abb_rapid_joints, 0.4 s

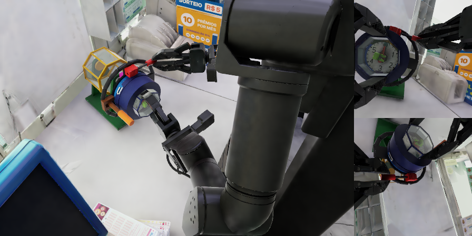R joints -25 -51 93 -129 23 57 -40, 366 -64 223, 92 36 -15, 22 -16 96, 16. L joints 4 36 -56 -92 -55 14 40, 353 40 141, 87 -50 3, -7 -18 -98, 92. Camera -21 596 847, 27 -58 -77, -90 -43 0
T_ROB_R: MoveAbsJ [-25.3,-50.7,93.3,-128.8,23.5,56.9,-39.6], vmax, fine, tool0;
T_ROB_R: g_MoveTo 15.8;
T_ROB_L: MoveAbsJ [4.4,35.7,-56.3,-92.4,-55.1,14.2,40.0], vmax, fine, tool0;
T_ROB_L: g_MoveTo 91.9;

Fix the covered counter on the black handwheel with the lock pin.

T_ROB_R: MoveAbsJ [-26.0,-50.8,93.7,-128.9,23.9,57.0,-38.6], vmax, fine, tool0;
T_ROB_R: g_MoveTo 0.0;
T_ROB_L: g_MoveTo 80.9;
